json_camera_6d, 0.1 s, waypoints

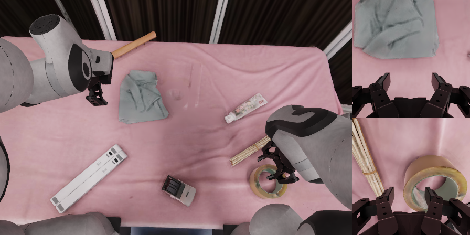R 295 163 791, -30 44 85, 36 87 -32, 52. L -244 -86 830, 13 36 92, -1 93 -36, 70. Camera 853, 1 -36 -93
{"right": {"position": [0.295, 0.163, 0.791], "rotation": [0.882, -0.208, 0.423, 0.362, 0.874, -0.324], "gripper": 0.052}, "left": {"position": [-0.244, -0.086, 0.830], "rotation": [0.992, -0.035, -0.124, -0.012, 0.933, -0.360], "gripper": 0.070}}

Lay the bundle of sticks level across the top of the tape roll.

{"right": {"position": [0.294, 0.124, 0.764], "rotation": [0.881, -0.210, 0.423, 0.364, 0.873, -0.324], "gripper": 0.052}, "left": {"position": [-0.245, -0.086, 0.830], "rotation": [0.992, -0.031, -0.119, -0.014, 0.933, -0.360], "gripper": 0.070}}
